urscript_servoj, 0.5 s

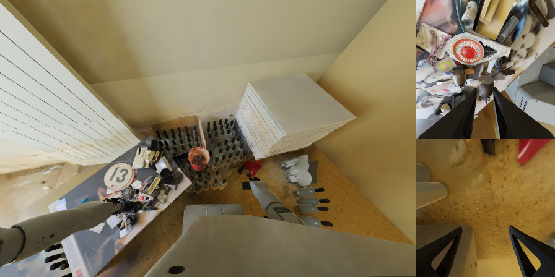R joints -5 -8 3 29 -2 -34 8, 323 -319 -153, 0 1 -100, 0 -100 -1, 89. L joints 17 76 -90 -81 86 19 9, 165 528 68, -3 -23 -97, -8 -97 23, 29. Torso joints -382. Base. Camera 162 62 1003, 51 -1 -86, -1 -100 1
servoj([-0.0901, -0.1460, 0.0507, 0.5136, -0.0408, -0.6019, 0.1313]) # right
rq_move(2) # right
servoj([0.3019, 1.3237, -1.5622, -1.4177, 1.5044, 0.3232, 0.1637]) # left
rq_move(172) # left
set_torso([-0.382])
set_base([0.000, 0.000, 0.0000])

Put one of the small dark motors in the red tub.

servoj([0.3437, 1.3221, -1.5520, -1.4926, 1.4347, 0.3544, 0.1275]) # left
rq_move(255) # left
set_base([0.000, 0.000, 0.0003])
